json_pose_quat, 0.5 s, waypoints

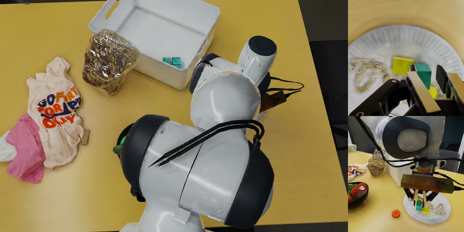R 416 -272 51, -1 1 -100, -28 96 1, 34. Camera -2 -5 1014, 40 -5 -92, -14 -99 0
{"arm": {"position": [0.416, -0.272, 0.051], "rotation": [0.004, 0.141, -0.990, -0.005], "gripper": 0.034}}

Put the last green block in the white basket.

{"arm": {"position": [0.417, -0.272, 0.035], "rotation": [-0.001, 0.141, -0.990, -0.002], "gripper": 0.035}}
